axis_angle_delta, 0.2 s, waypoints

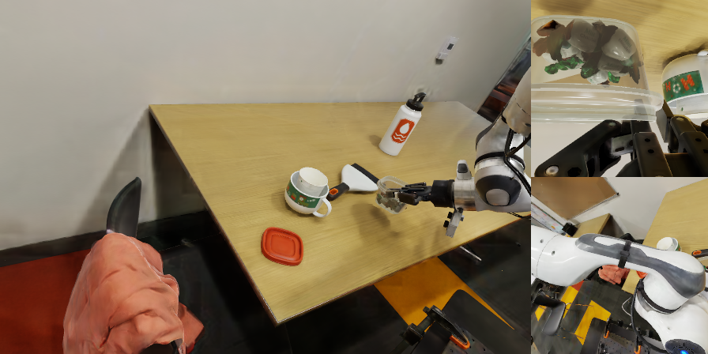R 473 -334 135, 79 15 -59, -13 99 8, 15. Camera 278 624 683, 45 -68 -58, -67 -68 28

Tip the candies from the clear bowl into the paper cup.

position: 2.6 5.9 8.4; rotation: 0.54 0.82 0.19 15.5; gripper: 0.0
